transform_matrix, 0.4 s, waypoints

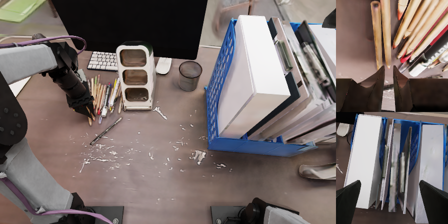R 272 -269 430, 85 1 -53, 2 -100 1, 87. L 338 286 26, 0 0 -100, 40 -91 0, 12. Camera 55 -1 557, 48 0 -88, 0 -100 0
right matrix: 0.531 0.022 0.847 0.272 0.018 -1.000 0.015 -0.269 0.847 0.007 -0.531 0.430; gripper: 0.087
left matrix: 0.914 0.405 0.002 0.338 0.405 -0.914 -0.003 0.286 0.001 0.003 -1.000 0.026; gripper: 0.012

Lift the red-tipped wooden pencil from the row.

left matrix: 0.914 0.405 -0.004 0.337 0.405 -0.914 -0.004 0.286 -0.005 0.002 -1.000 0.007; gripper: 0.013
